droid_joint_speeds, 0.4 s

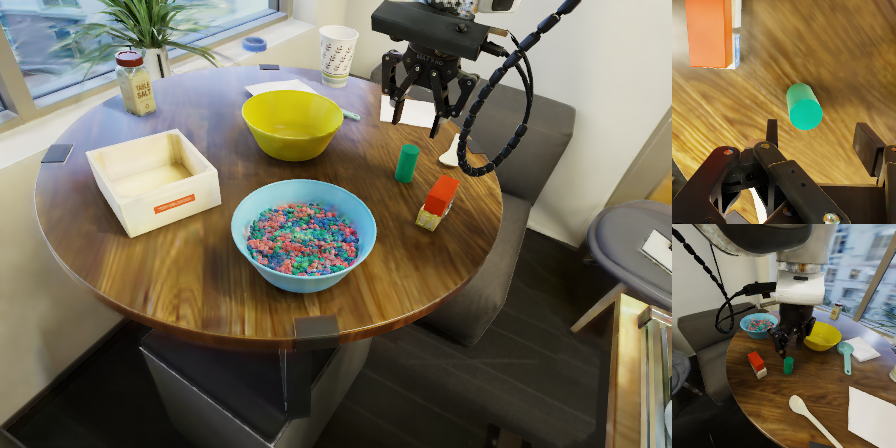R joints -3 5 -2 -110 0 115 83, 580 -50 102, 0 0 -100, 100 2 0, 60. Camera 412 518 396, 33 -67 -67, -85 -52 10

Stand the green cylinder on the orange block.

[0.00, 0.01, 0.00, 0.00, 0.00, 0.01, 0.00, 0.31]
